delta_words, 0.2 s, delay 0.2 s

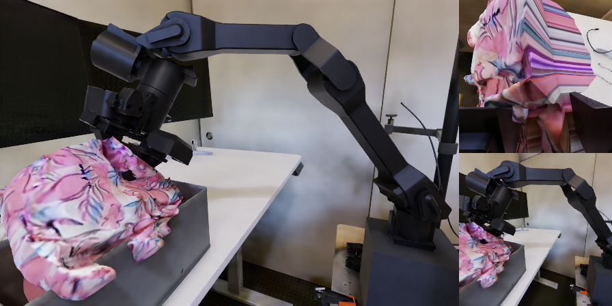R -176 109 311, -42 82 -39, -86 -22 47, 40. Camera 288, -1 23 97, 100 3 0

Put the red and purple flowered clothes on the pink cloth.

R left 6 down 14 tipaway 1 tipright 1 close 18
